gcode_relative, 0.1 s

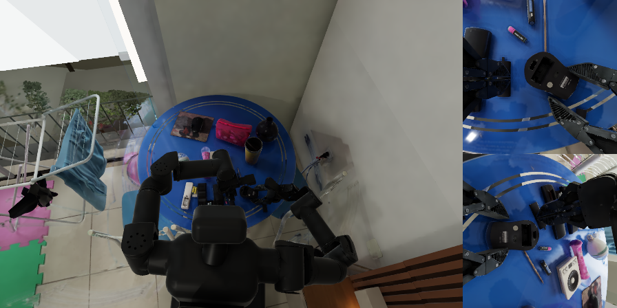R 415 -142 25, 13 71 -69, 99 -17 0, 57. L 384 -29 25, 3 -10 -99, -94 -34 0, 5. Camera -129 -42 1389, 49 2 -87, 9 -100 2

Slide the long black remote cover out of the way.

T1 G91 G1 X0.0 Y0.0 Z0.0 A0.0 B0.0 C0.0 S43.5
T2 G91 G1 X0.1 Y-0.7 Z-1.7 A0.0 B0.0 C0.0 S3.9
